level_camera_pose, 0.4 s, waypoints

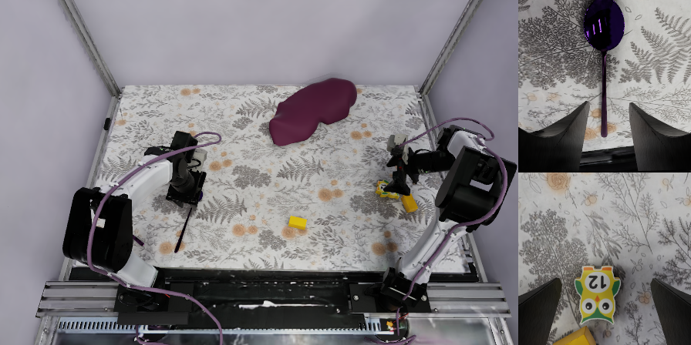R 382 898 517, -72 66 23, 29 -2 96, 85. L -213 906 431, 5 98 18, 97 -1 -23, 39. Camera 969, -1 86 51, 100 1 0
R595725379428566523529498596085 L447726358505598518597499477039

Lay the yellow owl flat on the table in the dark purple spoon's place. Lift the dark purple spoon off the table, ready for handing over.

R595725378426564521529502596085 L446728356504599516597499476036
